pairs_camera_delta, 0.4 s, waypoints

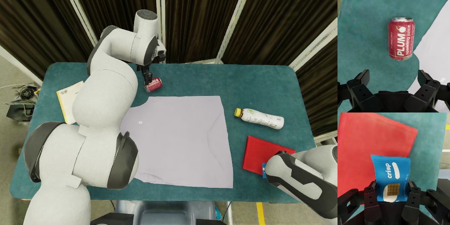R 443 244 760, -2 39 92, -1 92 -39, 46. L -129 -174 884, -18 45 87, 46 82 -33, 85. Camera 868, 1 -38 -93

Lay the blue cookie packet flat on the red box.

R: position x=+10 y=+2 z=+32 rotation rx=+1.2 ry=+0.1 rz=-1.2 grip=-40 | L: position x=+1 y=+0 z=+0 rotation rx=-0.1 ry=-0.2 rz=+0.1
